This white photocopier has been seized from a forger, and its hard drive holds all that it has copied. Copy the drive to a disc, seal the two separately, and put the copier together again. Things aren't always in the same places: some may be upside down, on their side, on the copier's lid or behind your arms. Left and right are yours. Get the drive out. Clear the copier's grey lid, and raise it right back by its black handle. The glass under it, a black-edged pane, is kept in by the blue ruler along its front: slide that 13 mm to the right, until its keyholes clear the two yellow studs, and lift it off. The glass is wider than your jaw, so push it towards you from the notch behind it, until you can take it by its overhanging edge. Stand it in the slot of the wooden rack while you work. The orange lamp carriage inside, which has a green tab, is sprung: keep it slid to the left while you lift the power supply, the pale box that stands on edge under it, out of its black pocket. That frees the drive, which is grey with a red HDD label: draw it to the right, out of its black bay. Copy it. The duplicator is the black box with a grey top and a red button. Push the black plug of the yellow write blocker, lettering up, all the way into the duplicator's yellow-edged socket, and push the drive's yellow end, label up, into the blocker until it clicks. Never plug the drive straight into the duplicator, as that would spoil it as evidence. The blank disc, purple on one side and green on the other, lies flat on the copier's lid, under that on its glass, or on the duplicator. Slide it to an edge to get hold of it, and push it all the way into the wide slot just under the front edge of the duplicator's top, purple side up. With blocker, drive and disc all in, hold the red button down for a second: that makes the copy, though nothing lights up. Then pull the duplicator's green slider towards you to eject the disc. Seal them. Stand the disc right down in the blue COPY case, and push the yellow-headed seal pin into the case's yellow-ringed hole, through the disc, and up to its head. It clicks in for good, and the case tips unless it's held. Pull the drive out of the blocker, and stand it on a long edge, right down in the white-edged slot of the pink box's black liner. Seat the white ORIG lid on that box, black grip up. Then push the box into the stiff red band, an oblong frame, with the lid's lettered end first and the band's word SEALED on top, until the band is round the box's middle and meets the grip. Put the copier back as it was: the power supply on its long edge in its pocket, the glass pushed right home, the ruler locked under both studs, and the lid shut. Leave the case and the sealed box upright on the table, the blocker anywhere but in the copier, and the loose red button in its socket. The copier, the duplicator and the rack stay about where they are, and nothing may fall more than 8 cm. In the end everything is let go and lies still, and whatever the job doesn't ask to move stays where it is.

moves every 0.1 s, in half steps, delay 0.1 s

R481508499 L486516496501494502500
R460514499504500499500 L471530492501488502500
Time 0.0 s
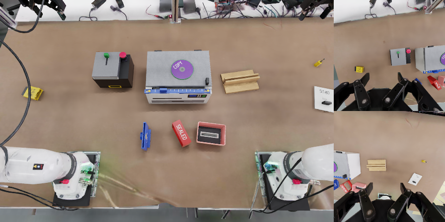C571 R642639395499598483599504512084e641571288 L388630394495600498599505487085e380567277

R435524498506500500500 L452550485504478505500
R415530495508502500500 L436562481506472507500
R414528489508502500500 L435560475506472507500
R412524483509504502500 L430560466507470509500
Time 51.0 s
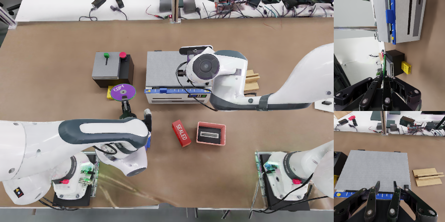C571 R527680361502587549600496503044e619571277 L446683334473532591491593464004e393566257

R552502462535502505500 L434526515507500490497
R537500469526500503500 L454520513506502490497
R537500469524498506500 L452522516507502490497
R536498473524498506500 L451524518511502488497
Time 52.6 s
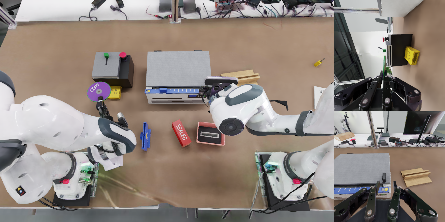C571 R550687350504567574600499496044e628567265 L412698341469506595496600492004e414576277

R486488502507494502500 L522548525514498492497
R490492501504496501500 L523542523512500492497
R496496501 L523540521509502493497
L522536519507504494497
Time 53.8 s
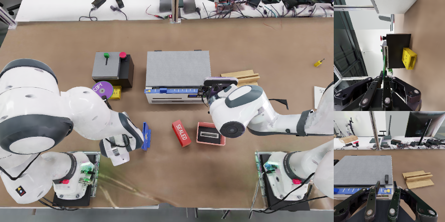C571 R548685350501565576600500498044e629566264 L413706346466500594497600499004e426587288

L514514506503504495497
L509512504
L504508501
hold
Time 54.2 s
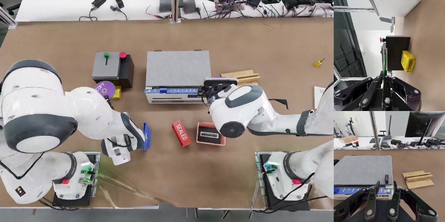C571 R548685350501565576600500498044e629566264 L415708347468500595499600500004e427589289

hold
L498496501
L499494502
L498494501
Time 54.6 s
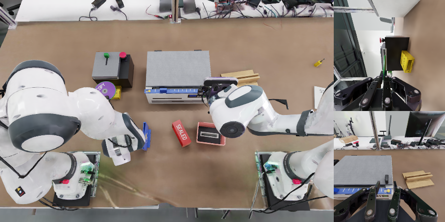C571 R548685350501565576600500498044e629566264 L415709347468500595499600500004e428590290

L498494501
L500496500
L500496500
L500496500
L500496500
L500496500
L500496500
L500496500
L498496501
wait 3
L496500499
L498500499
L498500499
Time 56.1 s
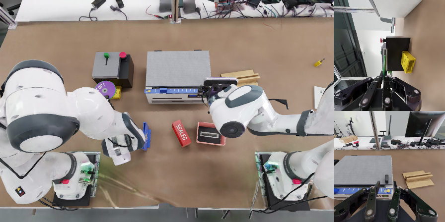C571 R548685350501565576600500498044e629566265 L415708347468499595500600501004e428590289

hold
hold
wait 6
L500500508
L501500516
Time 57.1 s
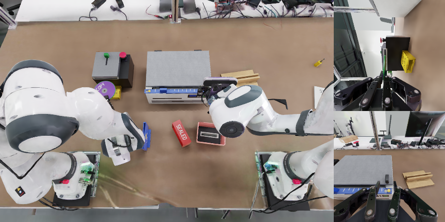C571 R547686350501565576600500498044e628567265 L415708347468500595499600500004e428589289

L502500529
L500500537
L499500546
L500500550502496499497
